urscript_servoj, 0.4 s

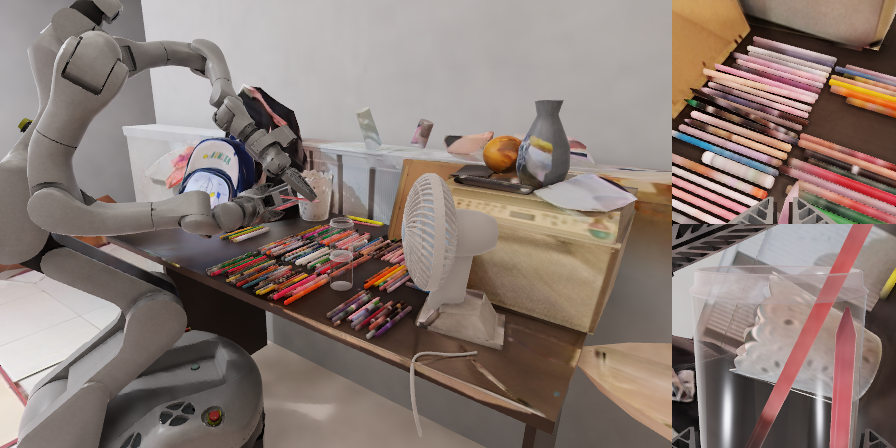R joints -82 6 15 -124 51 -57 30, 420 -20 139, 69 72 -10, 22 -34 -91, 83. L joints -51 28 124 -126 -115 -1 46, 492 -138 169, 54 -48 -69, -66 -75 0, 6. Camera 2 -1239 469, 44 85 -31, 89 -46 0
servoj([-1.4296, 0.0985, 0.2567, -2.1716, 0.8926, -1.0002, 0.5253]) # right
rq_move(80) # right
servoj([-0.8976, 0.4922, 2.1683, -2.2038, -2.0129, -0.0112, 0.8095]) # left
rq_move(242) # left

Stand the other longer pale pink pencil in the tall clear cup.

rq_move(91) # right
servoj([-0.8988, 0.4880, 2.1696, -2.2036, -2.0136, -0.0134, 0.8173]) # left
rq_move(212) # left
